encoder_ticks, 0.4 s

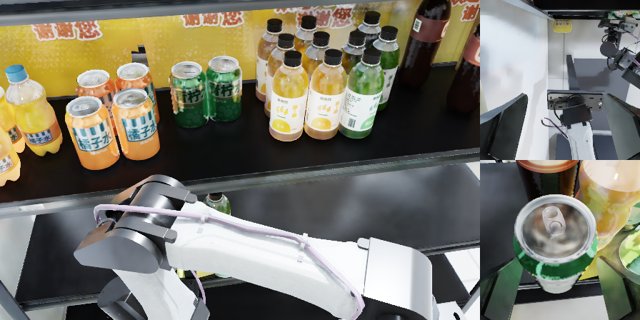R joints 63 180 73 74 66 30, 310 46 -242, 97 -11 -22, -11 -99 1, 83. L joints 17 71 101 -93 7 14, 188 276 311, 46 1 -89, 2 -100 0, 87. Camera -164 -32 486, 72 -11 -69, -16 -99 0
2760,4092,2875,2892,2794,2386,83,2247,2853,3192,986,2129,2211,87

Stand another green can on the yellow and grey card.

2855,4030,2824,2713,2874,2566,83,2247,2853,3192,986,2129,2211,87
